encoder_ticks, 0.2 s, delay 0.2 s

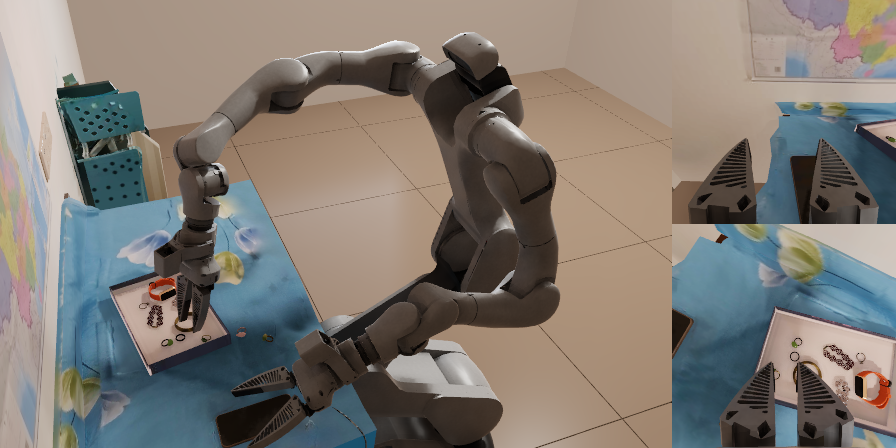R joints 26 -5 -114 -49 136 -61 -26, 476 3 59, 21 9 -97, 46 -89 2, 40. L joints 91 5 -17 -136 -7 48 -12, 423 336 95, 93 0 -38, 0 -100 0, 119. Base. Camera 525 1131 1060, -27 -78 -56, -95 33 0
2349,1989,746,1490,3599,1353,1747,40,3086,2107,1852,505,1968,2592,1913,119,0,0,2048

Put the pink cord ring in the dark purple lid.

2357,2005,746,1496,3614,1309,1744,42,3086,2107,1852,505,1968,2592,1913,119,0,0,2048
